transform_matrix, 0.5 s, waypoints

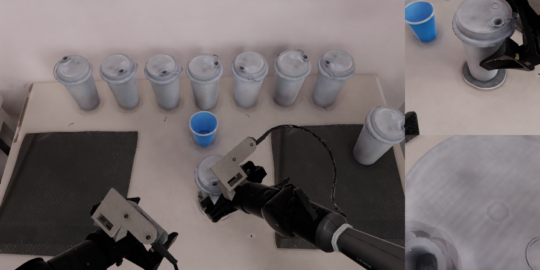R 316 -31 105, 52 46 -72, 66 -75 0, 93. L 211 93 203, 57 -52 -63, -68 -73 0, 93. Camera -2 -14 848, 52 2 -86, -1 -100 -3
right matrix: 0.539 0.663 0.520 0.316 0.475 -0.749 0.463 -0.031 0.696 -0.003 -0.718 0.105; gripper: 0.093
left matrix: 0.464 -0.679 0.569 0.211 -0.430 -0.734 -0.525 0.093 0.774 -0.001 -0.633 0.203; gripper: 0.093

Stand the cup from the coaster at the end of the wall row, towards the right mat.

right matrix: 0.549 0.657 0.517 0.316 0.468 -0.754 0.461 -0.031 0.692 -0.012 -0.721 0.105; gripper: 0.081
left matrix: 0.458 -0.682 0.571 0.212 -0.425 -0.732 -0.533 0.093 0.781 0.001 -0.624 0.203; gripper: 0.094
